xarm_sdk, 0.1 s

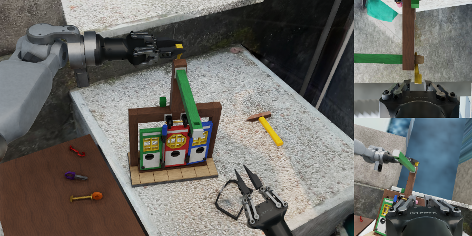R 495 -215 230, 88 40 27, 34 -91 24, 20. L 729 -85 389, 11 -99 -1, 99 11 1, 29. Camera 2 3 869, 71 -10 -69, -7 -100 7
right.set_servo_cartesian([495.1, -215.3, 230.1, 41.4, -68.8, 161.1])
right.set_gripper_position(163)
left.set_servo_cartesian([729.0, -84.8, 389.4, 133.4, 89.1, 49.6])
left.set_gripper_position(244)

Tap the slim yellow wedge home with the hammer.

right.set_servo_cartesian([495.0, -215.1, 230.0, 41.5, -68.9, 161.0])
right.set_gripper_position(165)
left.set_servo_cartesian([730.0, -84.4, 390.5, 129.8, 89.1, 46.2])
left.set_gripper_position(250)
